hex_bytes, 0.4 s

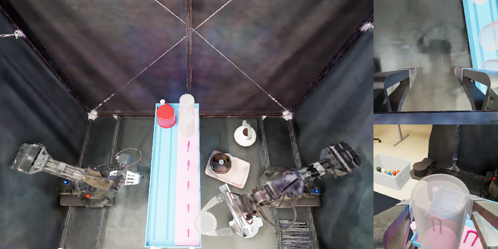R 51 730 23, -89 23 -39, -41 -2 91, 56. L -279 1130 253, 28 89 36, 96 -23 -18, 62. Camera 1213, -1 90 43, 100 1 0

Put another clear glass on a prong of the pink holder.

748800AA57FE7F78025B0800800800800800800028
